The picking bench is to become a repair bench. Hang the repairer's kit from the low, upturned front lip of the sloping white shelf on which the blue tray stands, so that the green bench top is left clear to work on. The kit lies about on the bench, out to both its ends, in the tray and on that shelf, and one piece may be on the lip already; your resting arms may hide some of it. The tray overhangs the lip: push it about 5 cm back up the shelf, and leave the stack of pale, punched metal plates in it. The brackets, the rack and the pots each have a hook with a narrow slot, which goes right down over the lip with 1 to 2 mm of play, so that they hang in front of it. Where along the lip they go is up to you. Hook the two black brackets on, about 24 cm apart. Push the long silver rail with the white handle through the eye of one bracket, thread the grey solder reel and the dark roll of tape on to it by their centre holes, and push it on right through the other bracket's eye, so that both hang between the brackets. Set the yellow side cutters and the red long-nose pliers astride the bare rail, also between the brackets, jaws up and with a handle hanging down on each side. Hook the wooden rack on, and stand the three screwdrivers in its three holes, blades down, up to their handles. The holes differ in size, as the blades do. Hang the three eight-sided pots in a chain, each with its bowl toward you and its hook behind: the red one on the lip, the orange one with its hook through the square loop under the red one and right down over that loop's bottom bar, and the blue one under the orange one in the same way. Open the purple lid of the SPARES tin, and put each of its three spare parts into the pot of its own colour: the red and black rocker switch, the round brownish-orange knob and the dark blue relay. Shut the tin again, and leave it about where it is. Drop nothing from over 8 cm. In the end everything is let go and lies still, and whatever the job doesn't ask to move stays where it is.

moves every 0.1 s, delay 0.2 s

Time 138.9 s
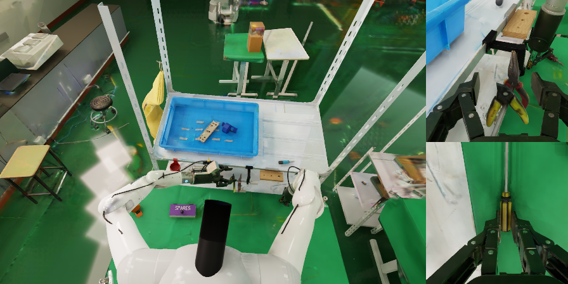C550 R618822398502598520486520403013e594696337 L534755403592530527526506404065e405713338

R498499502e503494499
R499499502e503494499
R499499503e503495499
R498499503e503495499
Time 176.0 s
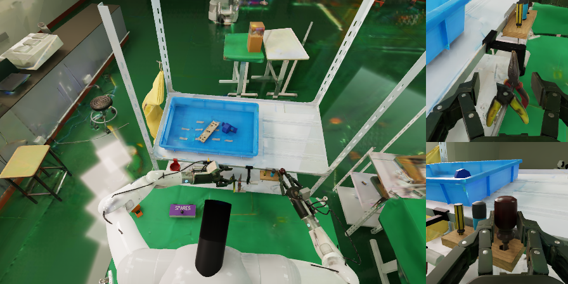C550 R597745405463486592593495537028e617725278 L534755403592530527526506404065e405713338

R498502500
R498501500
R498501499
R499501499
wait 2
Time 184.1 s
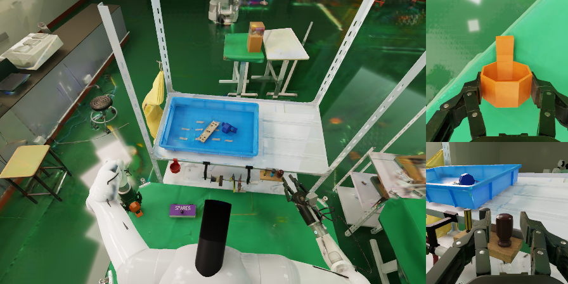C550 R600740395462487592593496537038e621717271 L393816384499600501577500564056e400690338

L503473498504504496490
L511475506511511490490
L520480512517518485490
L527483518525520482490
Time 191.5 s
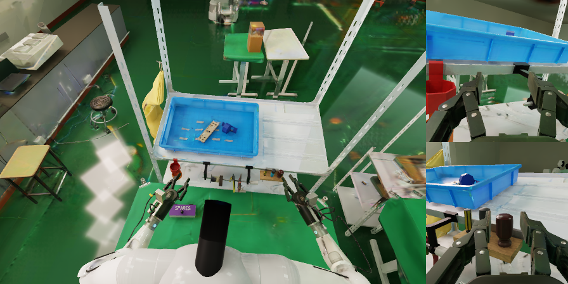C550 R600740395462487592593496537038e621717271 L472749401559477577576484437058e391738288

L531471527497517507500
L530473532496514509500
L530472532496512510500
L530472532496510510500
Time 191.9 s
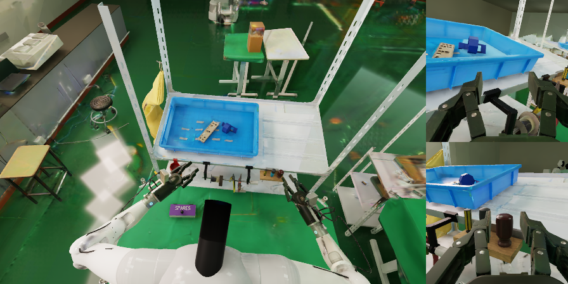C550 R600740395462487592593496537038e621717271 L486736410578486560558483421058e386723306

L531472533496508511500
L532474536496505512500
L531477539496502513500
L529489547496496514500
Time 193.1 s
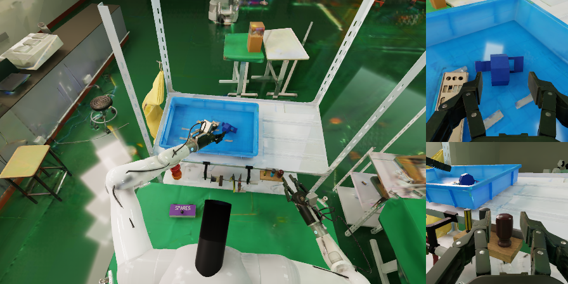C550 R600740395462487592593496537038e621717271 L520727463558528576579502439058e420678350

L500503503
L499501501
hold
hold
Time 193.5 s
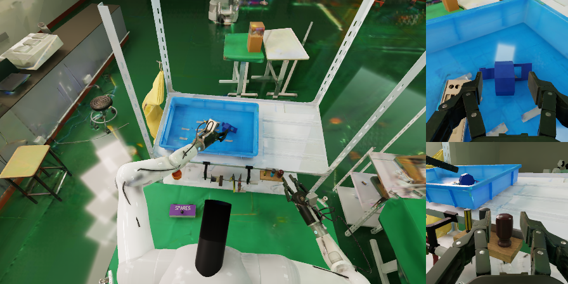C550 R600740395462487592593496537038e621717271 L521728466555528579582504442058e427678352

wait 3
L502505504
L505509507
L509515509499500499500
L510515510
L509514508
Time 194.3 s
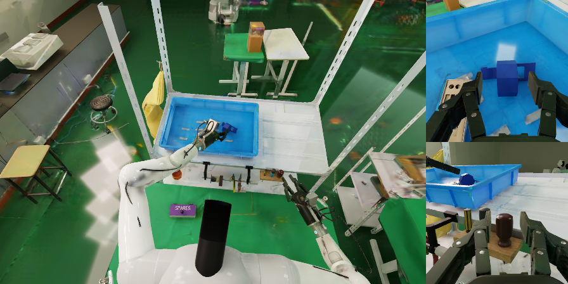C550 R600740395462487592593496537038e621717271 L522731469554528580582503443058e429680353

L506508504
L505507503
L504507505
L505508504
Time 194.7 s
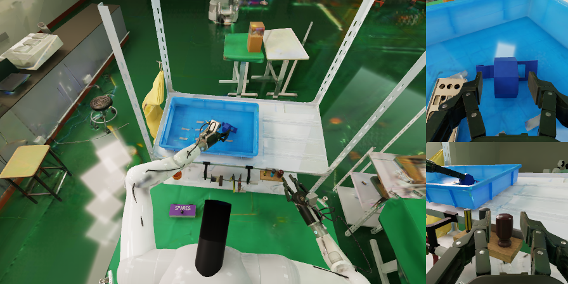C550 R600740395462487592593496537038e621717271 L524735472554528580582503443058e433685354

L505506503
L504505502
L504505503
L504506503
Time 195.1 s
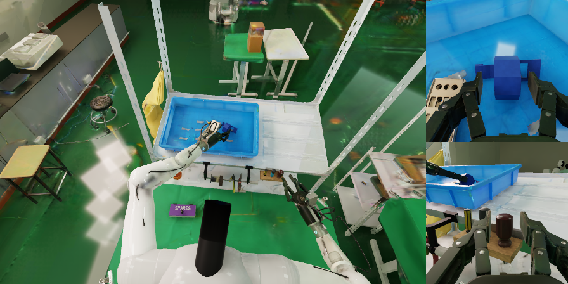C550 R600740395462487592593496537038e621717271 L526737474554528579582503443058e435688355

L503504502
L502503500500501500460
L501500500500500500460
L501501499500500500460
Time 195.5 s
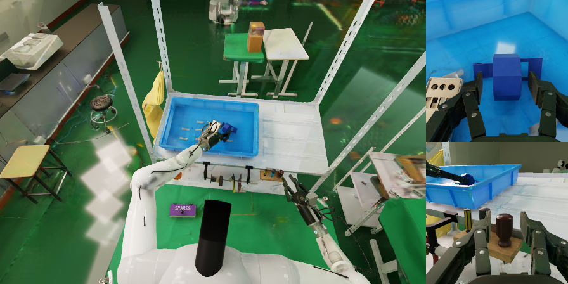C550 R600740395462487592593496537038e621717271 L527738475554528579582503443046e436690355

L501501499500500500470
L501501499500500500470
L500500500500500500470
hold
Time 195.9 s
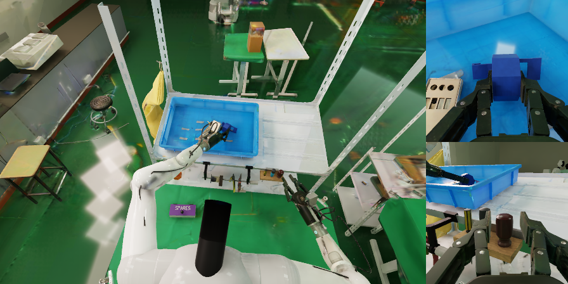C550 R600740395462487592593496537038e621717271 L527739475554528579582503443030e437690355

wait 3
L500495497
L500490495
L496480491501502502490
L492474487500503503490
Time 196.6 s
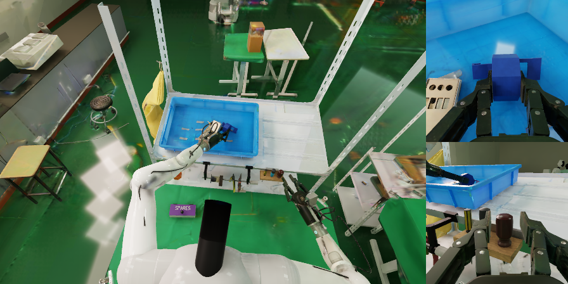C550 R600740395462487592593496537038e621717271 L527737473555528579582502443030e435686354

L483474478500510509490
L477478470501516516490
L463481462502520522490
L459482455503522526490
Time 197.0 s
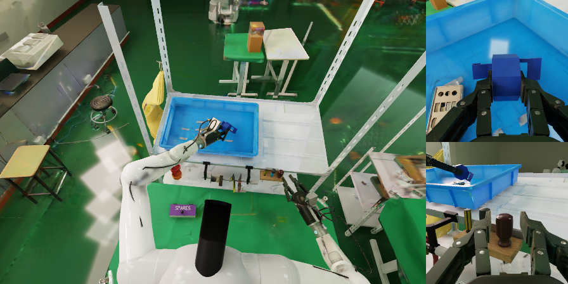C550 R600740395462487592593496537038e621717271 L521728464561535571572513432030e428672350

L453483451503522529490
L454483448503522530490
L454486448503520527490
L454492449502518526490
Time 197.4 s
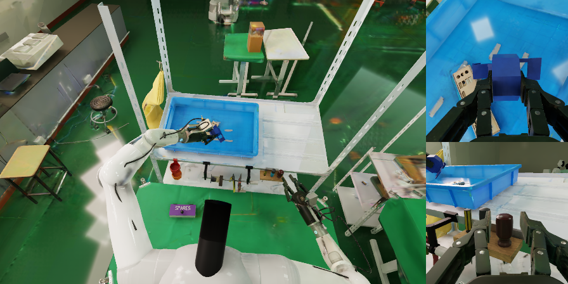C550 R600740395462487592593496537038e621717271 L503721445563557553535540415030e421655342

L456507450498515521490
L459518452496513516490
L460532452493511512490e483505494
L460536454492510509490e480511496
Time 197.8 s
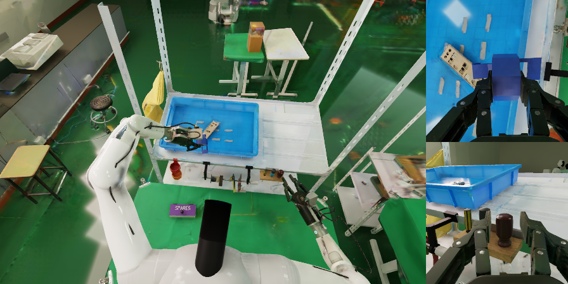C550 R600740395462487592593496537038e621717271 L485723425554575539501546411030e419648336

L462540452491510507490
L461540453491508506490
L461541454491508506490
L461542455490508506490
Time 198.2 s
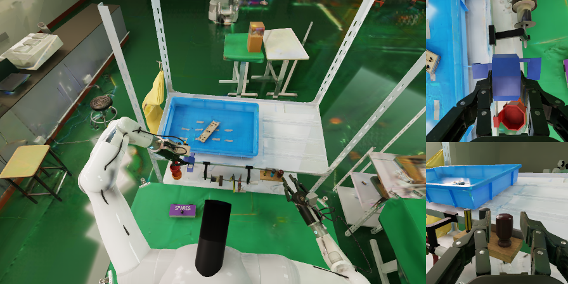C550 R600740395462487592593496537038e621717271 L468737406549584523483535408030e412651334

L461546461492508507490
L460549468494509509490
L459554475495511510490
L459556480496513511490
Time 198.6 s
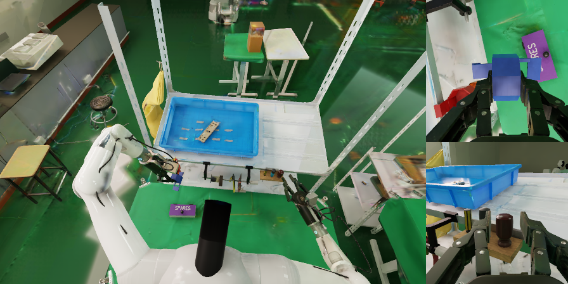C550 R600740395462487592593496537038e621717271 L452755391541591508468523408030e407657335

L458558481497513511490
L459557482498513511490
L458557481498514510490
L459556482498514509490
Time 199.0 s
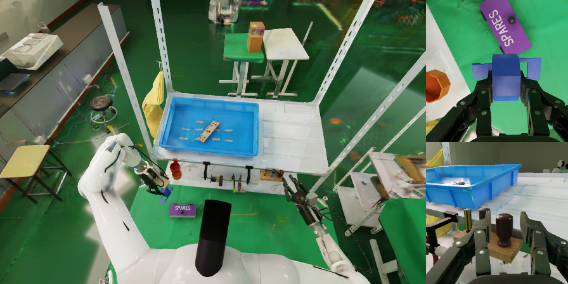C550 R600740395462487592593496537038e621717271 L435778384527596498447513416030e407665339

L460554482498513508490
L462552483498513507490
L471539487499510505490e494525501
L480526491499506504490e494518499
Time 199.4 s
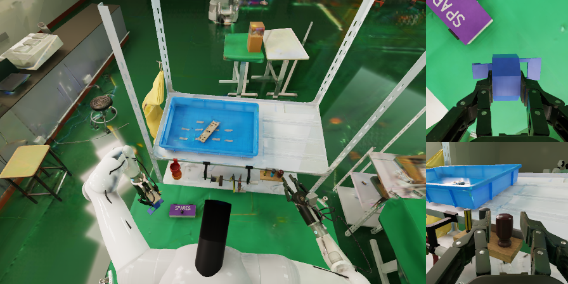C550 R600740395462487592593496537038e621717271 L419800378515599492430504429030e405675341

L492512497500504501490
L497505499
hold
hold
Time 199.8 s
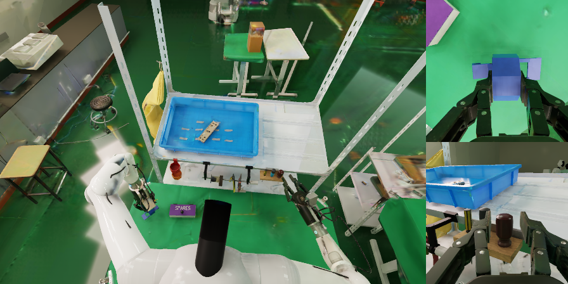C550 R600740395462487592593496537038e621717271 L414806377511599491425502433030e404681341

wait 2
L499504499
L499508499
L499511500500499501490
L500510501
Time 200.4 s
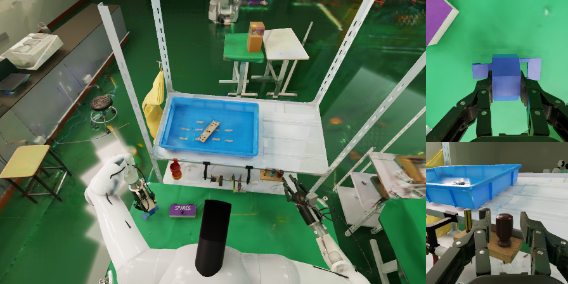C550 R600740395462487592593496537038e621717271 L414808376511599490425502434030e404682341

L500509500
L500508500
L500508501
L501507501
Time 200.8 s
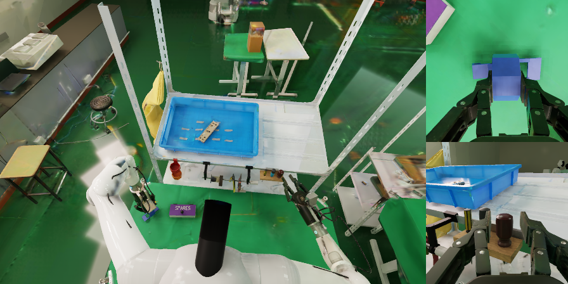C550 R600740395462487592593496537038e621717271 L413811376510599490426501433030e404684342

L502505501
L502503502
L502502502
L502502501
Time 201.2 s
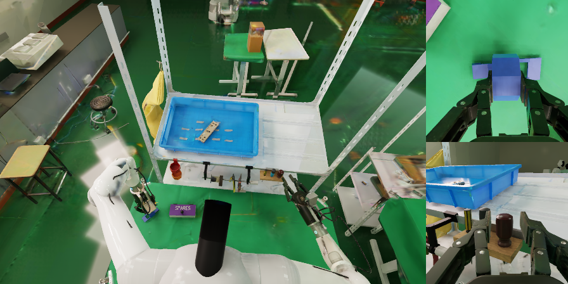C550 R600740395462487592593496537038e621717271 L413814376510599490426501433030e404685342

L502501501
L502500501
hold
hold
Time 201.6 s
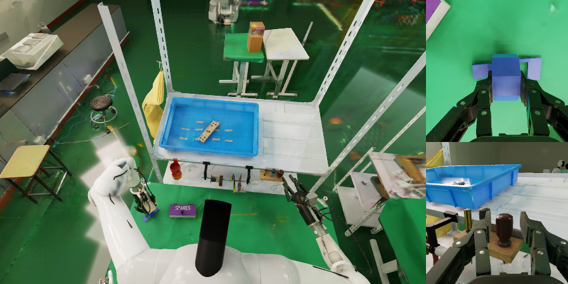C550 R600740395462487592593496537038e621717271 L413814376510599490426501433030e405686342

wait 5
L500500500500500499514
L500500500500500499513
L499500499500499500511
hold
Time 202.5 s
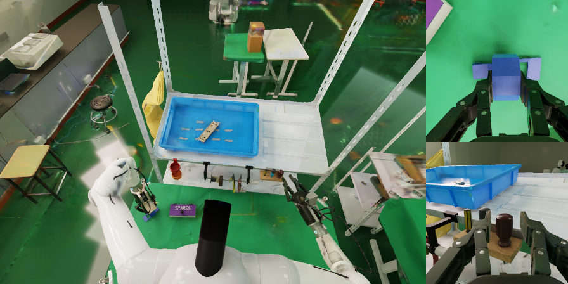C550 R600740395462487592593496537038e621717271 L414814377511599491426502433039e405686342

hold
L497500500
L497500500
L499498499
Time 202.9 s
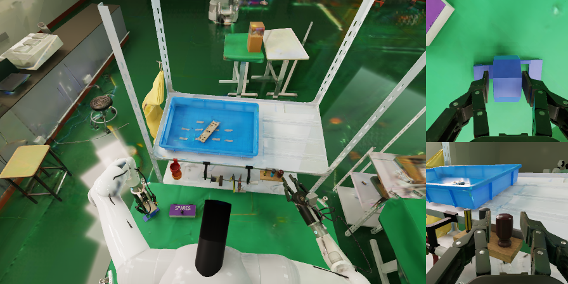C550 R600740395462487592593496537038e621717271 L414814377512599491426502433042e404685342

L499496498
L502489495
L503483492
L505477491500499501505
L505474490499497501505
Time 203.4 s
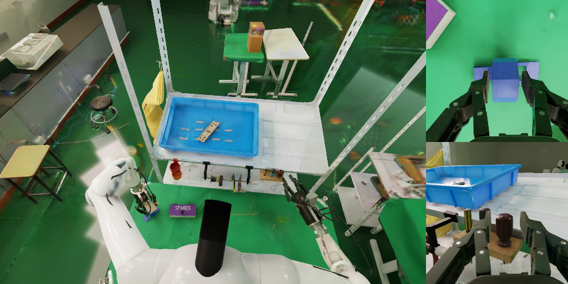C550 R600740395462487592593496537038e621717271 L416810374512599490426502432042e403681340

L504475493498491503516
L502479495497484505514
L501483499496480506525
L500485502495476507518
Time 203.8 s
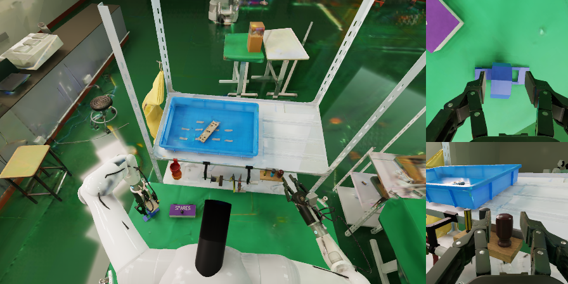C550 R600740395462487592593496537038e621717271 L418800371509599489437497422057e404673339

L499491504496471509518
L499496505498469510509
L497502506499466511505e515500509
L496506507501464511500e515503510
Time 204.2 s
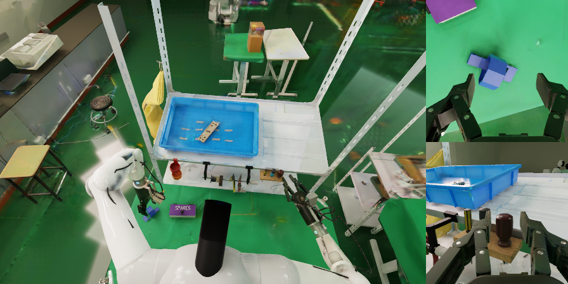C550 R600740395462487592593496537038e621717271 L418796371502599486476487404080e411670343

L495509506502464511500
L495509506502464511500
L497508507503466510500
L497508506503468510500
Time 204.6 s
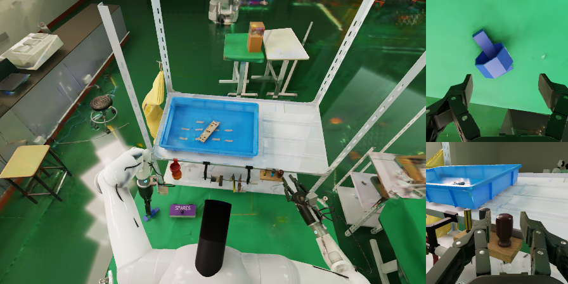C550 R600740395462487592593496537038e621717271 L417799374493599488534491406081e417670346

L498506504502477507500
L499504503502485505500e505506504
L498502501501493503500e499504501
hold
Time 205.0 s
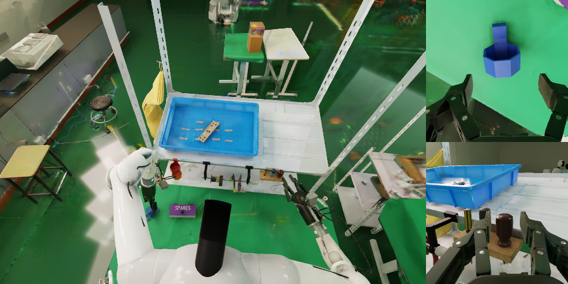C550 R600740395462487592593496537038e621717271 L417801376487598488566500425081e423671349

L498500498
hold
hold
L499506500
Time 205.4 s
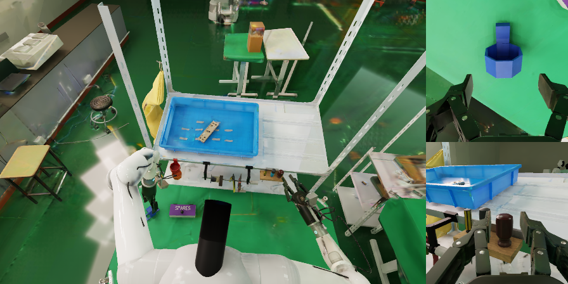C550 R600740395462487592593496537038e621717271 L417802376486598488567500425081e423673350

L499512500
L499519499
L498520499
L498518499
L498511500
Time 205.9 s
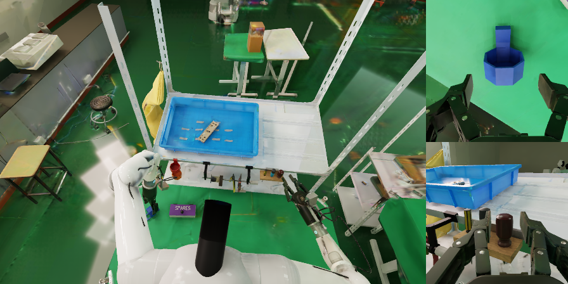C550 R600740395462487592593496537038e621717271 L417808376486598488566500425081e423676350

L498509500e494508499
L498509500e494508499
L498509498
L498508499
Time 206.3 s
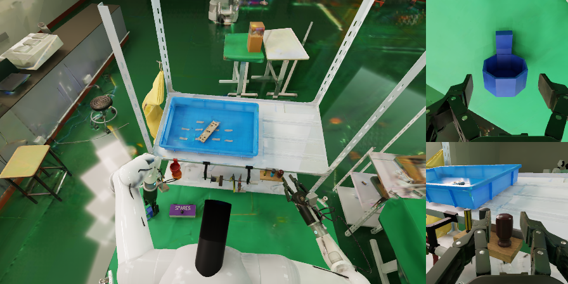C550 R600740395462487592593496537038e621717271 L417812376486598488566500425081e423679351

L499507501
L499507500
L499507500
L499505500
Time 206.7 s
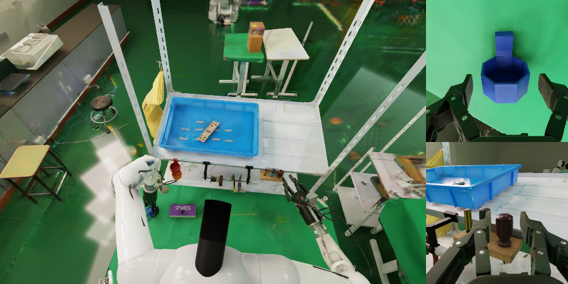C550 R600740395462487592593496537038e621717271 L416815375486598488567500425081e422682351

L499503500501500500460
L500501501501500500460
L499500500500500500460
L498499501500500500460
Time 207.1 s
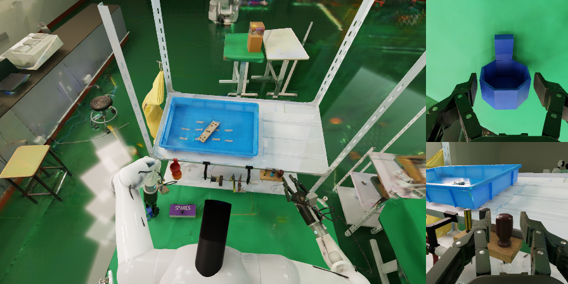C550 R600740395462487592593496537038e621717271 L417817375487598488567500425055e422682351

L499500500500500500460
L500500499500500500460
hold
hold
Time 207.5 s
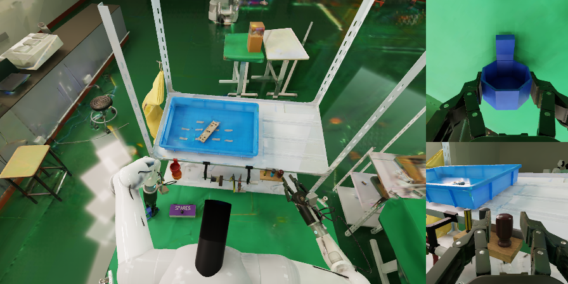C550 R600740395462487592593496537038e621717271 L416817375487598488566500425056e422682351

hold
hold
L499495499
L500490498
L501480497500501498490
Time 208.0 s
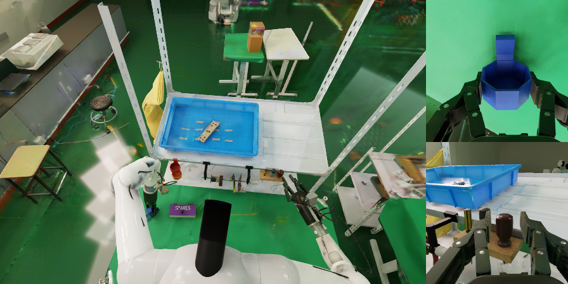C550 R600740395462487592593496537038e621717271 L416816375487598489566500425056e421681350

L502473494500502496490
L508473495502506488490
L514476495503511481490
L515479495507513476490
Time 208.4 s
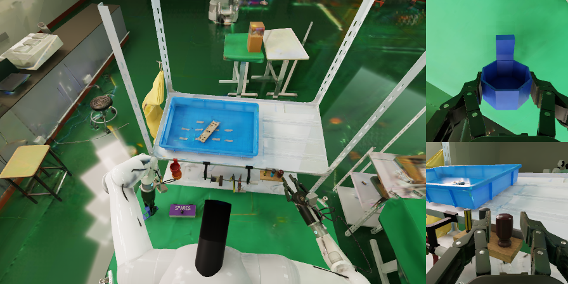C550 R600740395462487592593496537038e621717271 L418807374494599490561496421056e413675345

L519480496510515473490
L519481496515514473490
L519481497518513474490e450528441
L517481496521513476490
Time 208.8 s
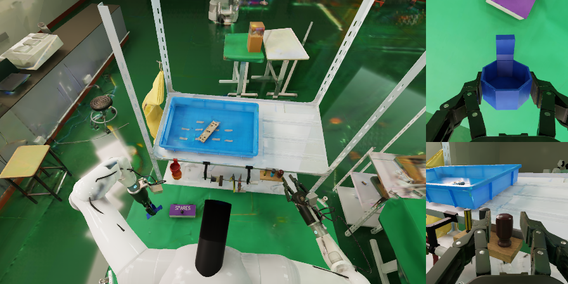C550 R600740395462487592593496537038e621717271 L424798372529596500537489408056e392677328

L517480497523512477490
L516482496525508480490
L515482497526505482490
L512486498523498483490
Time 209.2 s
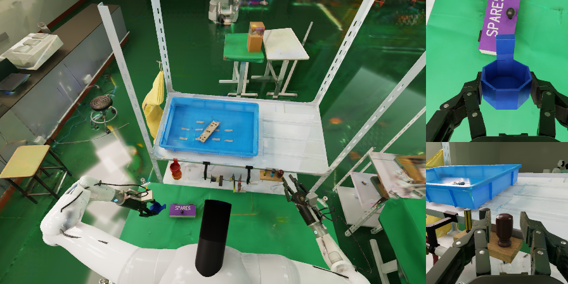C550 R600740395462487592593496537038e621717271 L431791371560577521516514402056e377688306

L508488501518491482490
L504493501513485482490
L502496501509481482490
L502498500508479482490
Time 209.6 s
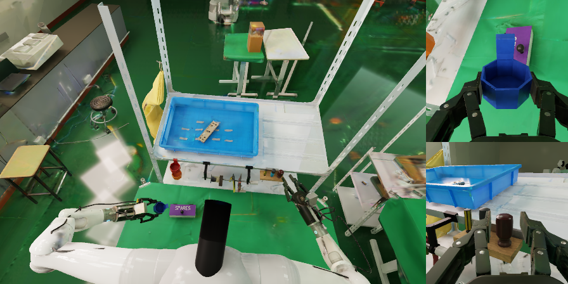C550 R600740395462487592593496537038e621717271 L436786370574551545528537412056e374696293

L502497500508479481490
L503498500507478481490
L503499500507478482490
L504497501507479483490
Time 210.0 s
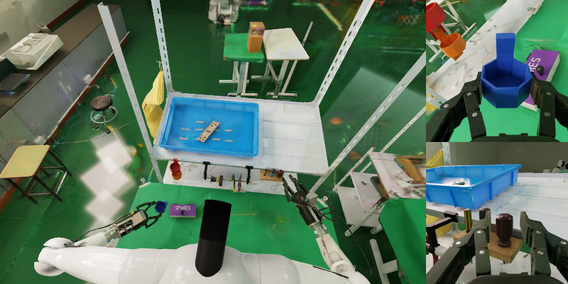C550 R600740395462487592593496537038e621717271 L438785371567526570560537429056e376708292

L504497501507479483490e522554477
L504497500506478483490e526552469
L503497499506478484490
L503503504503479485490
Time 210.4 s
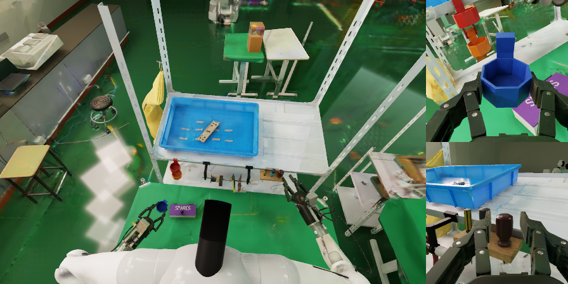C550 R600740395462487592593496537038e621717271 L440784371546504589585526454056e384729286

L503509509501480486490
L504524521496482488490e533531483
L506538530491485489490e530525489
L507543539489489491490
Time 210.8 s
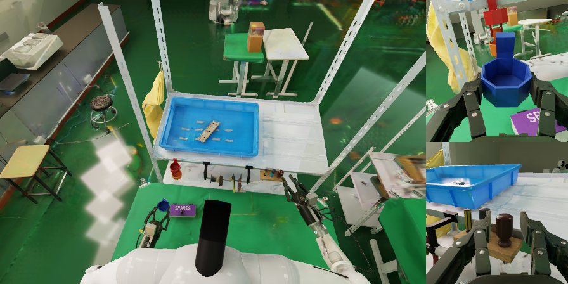C550 R600740395462487592593496537038e621717271 L442788376520497598598508480056e397746280

L509544544489491492490
L510529553492495495490
L513518558494500497490
L511505560497502500490e505500529
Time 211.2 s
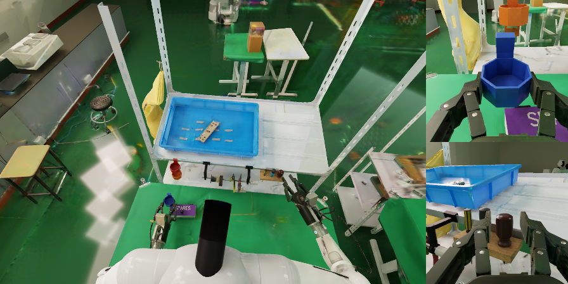C550 R600740395462487592593496537038e621717271 L447804394508511599600497492056e405752283

L511500559498503502490e505499528
L509499543499503502490
L505499530
L503501514
